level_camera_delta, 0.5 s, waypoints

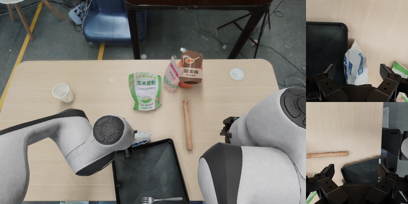R 202 562 91, 1 100 0, -4 0 -100, 85. L -108 751 163, -1 99 15, -24 -14 96, 85. Camera 882, -1 92 39, 100 1 0

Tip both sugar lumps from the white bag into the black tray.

L500513494499499499500
